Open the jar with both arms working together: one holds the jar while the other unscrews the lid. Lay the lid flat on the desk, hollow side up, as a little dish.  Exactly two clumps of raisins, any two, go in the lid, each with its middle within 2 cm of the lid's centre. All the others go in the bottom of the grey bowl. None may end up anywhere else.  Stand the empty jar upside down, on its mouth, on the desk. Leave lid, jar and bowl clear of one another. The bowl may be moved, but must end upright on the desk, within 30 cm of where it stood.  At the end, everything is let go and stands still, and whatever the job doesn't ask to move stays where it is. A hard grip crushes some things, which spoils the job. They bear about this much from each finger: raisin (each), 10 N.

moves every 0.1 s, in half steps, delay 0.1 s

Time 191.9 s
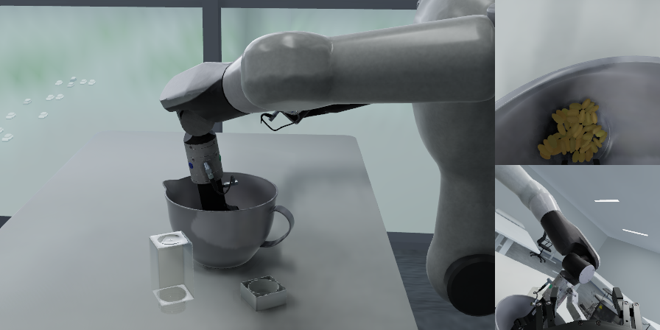C518 R507573573463469413432446549068e605571623 L490639532517598507597482519032e518544468

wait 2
L504510500
L506516500
L506516500
L504512502
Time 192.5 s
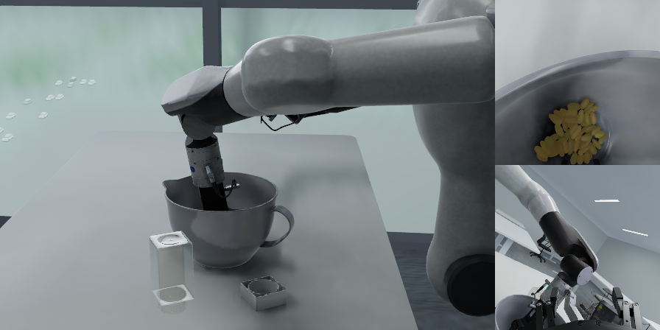C518 R507573573463469413432446549068e605571623 L491641532517598507596482519032e518546468

L502512502
L502514502e506524502
L504514504
L506508504500500498495
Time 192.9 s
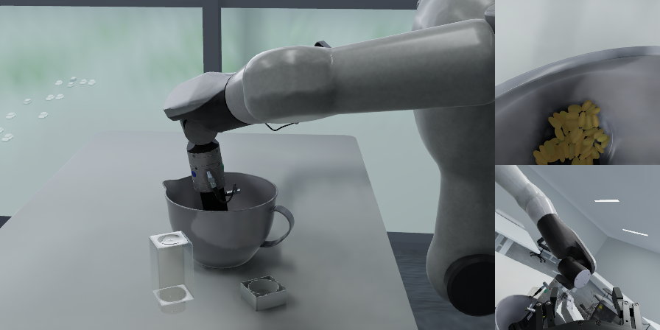C518 R507573573463469413432446549068e605571623 L491644532517598507597482519032e519548467

L500502500498500500495
L504502502
L504502502
L502502502
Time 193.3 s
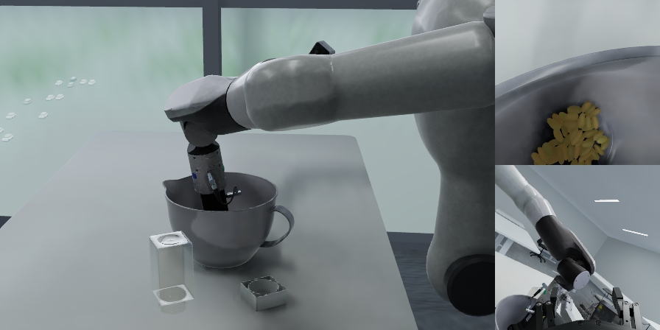C518 R507573573463469413432446549068e605571623 L492644532517598506597482519027e519550468

hold
hold
hold
hold
